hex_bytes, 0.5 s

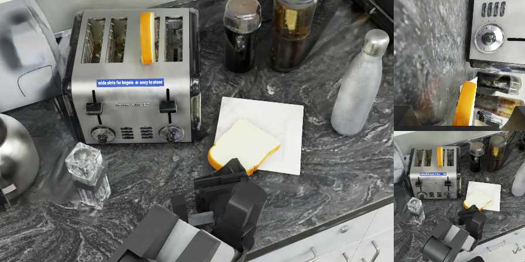R 68 875 566, -18 33 92, -7 -94 33, 42. Camera 905, -1 79 61, 100 1 0

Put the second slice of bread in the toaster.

8027FE7F78068038036D7
